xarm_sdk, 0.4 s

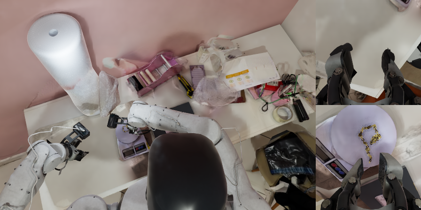R 407 164 86, 5 24 -97, 98 -17 1, 25. L 269 373 215, 28 -25 -93, -67 -74 0, 45. Camera 52 47 1295, 37 -2 -93, -2 -100 1
right.set_servo_cartesian([407.0, 164.3, 86.0, 179.4, -14.1, 80.2])
right.set_gripper_position(178)
left.set_servo_cartesian([268.6, 372.5, 215.2, 180.0, -21.8, -42.0])
left.set_gripper_position(319)

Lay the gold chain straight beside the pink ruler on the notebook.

right.set_servo_cartesian([405.1, 165.2, 84.9, 179.9, -14.3, 80.0])
right.set_gripper_position(181)
left.set_servo_cartesian([268.6, 372.5, 215.3, 180.0, -21.7, -42.0])
left.set_gripper_position(327)
